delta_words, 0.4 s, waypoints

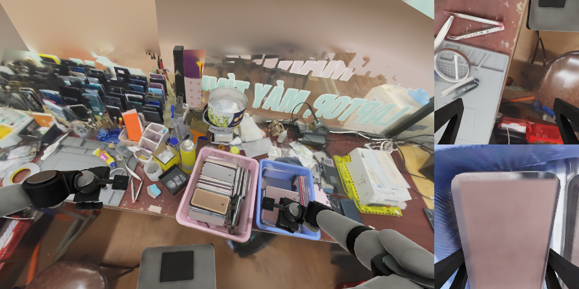R 316 735 151, -7 100 4, 34 -1 94, 67. L -344 632 199, -3 100 3, 10 3 -99, 89. Camera 814, 7 83 55, 100 -8 0

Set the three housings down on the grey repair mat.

R right 2 up 10 away 1 close 15
